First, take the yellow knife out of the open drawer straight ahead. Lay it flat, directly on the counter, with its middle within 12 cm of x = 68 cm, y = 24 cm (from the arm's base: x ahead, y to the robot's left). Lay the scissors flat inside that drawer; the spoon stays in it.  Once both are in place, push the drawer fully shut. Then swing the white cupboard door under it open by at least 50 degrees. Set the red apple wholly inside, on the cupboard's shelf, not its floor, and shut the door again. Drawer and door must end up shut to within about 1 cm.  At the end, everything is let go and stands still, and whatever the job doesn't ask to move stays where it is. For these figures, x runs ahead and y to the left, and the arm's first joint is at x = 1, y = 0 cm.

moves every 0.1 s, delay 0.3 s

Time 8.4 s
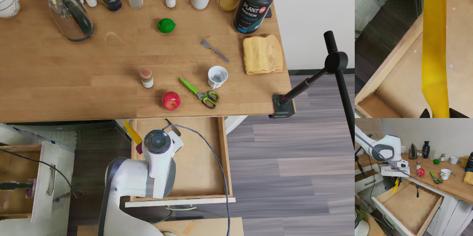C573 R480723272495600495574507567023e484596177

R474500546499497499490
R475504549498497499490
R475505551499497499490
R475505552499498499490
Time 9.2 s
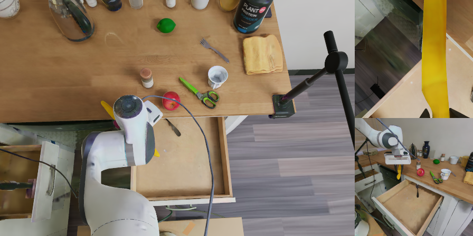C573 R465716296496600497566505575023e485596194

R474504551500497499490
R474504551500497499490
R473503551500497499490
R472503551500497499490
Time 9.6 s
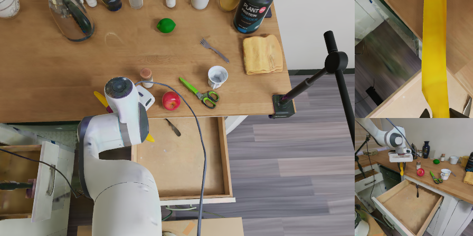C573 R458716309497600497561504579023e486598207

R471503551500497499490
R471504551500497499490
R471504551500497499490
R472506551500497499490
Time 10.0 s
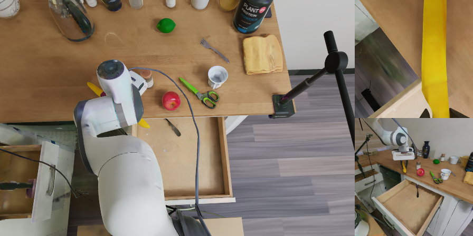C573 R452716322497600497556504583023e487603220

R473508550500497498490
R479508539
R482515531
R486520525
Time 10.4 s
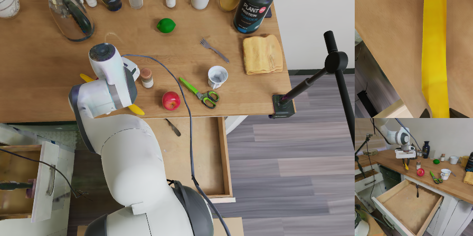C573 R446716334497600497551504586023e487609231

R488522521501501498490
R490520517
R492518514502502498490
R494516511502502498490
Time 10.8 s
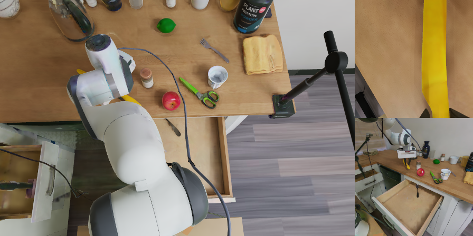C573 R443720341497600496549505587023e486614238

R495514510503502498490
R495513509503503498490
R494513509503503498490
R494513509503502499490
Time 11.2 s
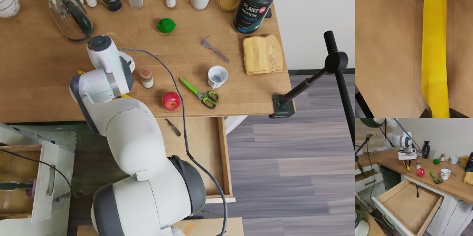C573 R442725342497600495549506587023e486617242

R494512509504502499490
R494510509504502499490
R495507508504502498490
R495505508503502498490
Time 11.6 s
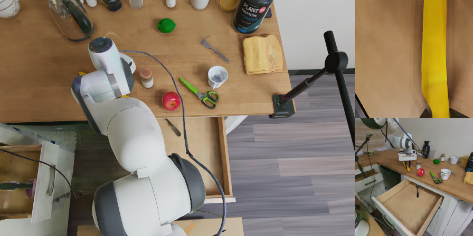C573 R442727342497600495549506587023e486618243

R495504507503502498490
R495504507503502498490
R495504507503502498490
R495504507503502499490
